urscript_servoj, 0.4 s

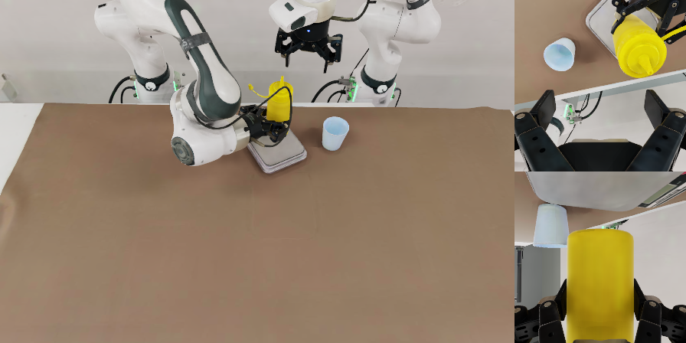R joints 9 18 18 -117 59 96 45, 334 25 146, -66 67 -35, -72 -70 1, 64. L joints -21 -10 -23 -104 -7 87 -25, 340 79 319, -17 5 -98, -26 -97 -1, 88. Camera 1063 -51 882, -59 1 -81, 1 100 1
servoj([0.1550, 0.3072, 0.3183, -2.0439, 1.0364, 1.6802, 0.7810]) # right
rq_move(68) # right
servoj([-0.3709, -0.1758, -0.3957, -1.8190, -0.1198, 1.5203, -0.4430]) # left
rq_move(0) # left

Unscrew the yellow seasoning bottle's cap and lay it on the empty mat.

rq_move(186) # right
servoj([-0.4371, -0.1814, -0.4496, -1.9436, -0.0688, 1.7876, -0.2340]) # left
